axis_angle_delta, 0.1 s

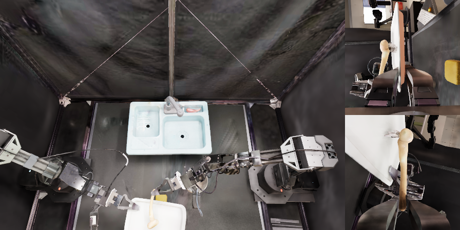R -85 56 248, -44 87 -23, -27 11 96, 8. L -133 120 196, -34 -92 -20, 6 19 -98, 4. Camera -174 3 1055, 44 -1 -90, 1 -100 1

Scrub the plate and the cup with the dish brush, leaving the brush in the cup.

right position: -0.6 -1.6 0.1; rotation: 0.25 -0.11 0.96 0.5; gripper: 0.0
left position: 0.0 0.0 0.0; rotation: 0.92 -0.38 -0.05 0.1; gripper: 0.0
